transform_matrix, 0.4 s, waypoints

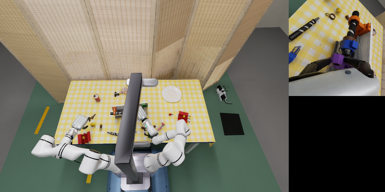R 396 29 196, 18 70 -69, 80 30 52, 27, tips -7 76 133, -5 125 140, -14 89 85, -32 88 81, -51 93 79. L 329 374 193, 19 -32 -93, 87 -39 31, 32, tips 13 68 134, 16 123 141, 20 86 84, 37 87 77, 56 94 73. Camera -163 -44 1365, 53 -3 -85, -5 -100 1
right matrix: -0.572 0.799 0.184 0.396 0.646 0.300 0.702 0.029 0.506 0.520 -0.688 0.196; gripper: 0.027; thumb: -0.007 0.076 0.133; index: -0.005 0.125 0.140; middle: -0.014 0.089 0.085; ring: -0.032 0.088 0.081; little: -0.051 0.093 0.079
left matrix: 0.463 0.866 0.190 0.329 0.863 -0.392 -0.318 0.374 -0.201 0.311 -0.929 0.193; gripper: 0.032; thumb: 0.013 0.068 0.134; index: 0.016 0.123 0.141; middle: 0.020 0.086 0.084; ring: 0.037 0.087 0.077; little: 0.056 0.094 0.073

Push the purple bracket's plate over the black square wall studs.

right matrix: -0.567 0.802 0.187 0.397 0.624 0.270 0.734 0.030 0.538 0.533 -0.653 0.195; gripper: 0.000; thumb: -0.007 0.075 0.133
left matrix: 0.463 0.866 0.190 0.329 0.863 -0.392 -0.318 0.374 -0.201 0.312 -0.929 0.193; gripper: 0.037; thumb: 0.013 0.069 0.134
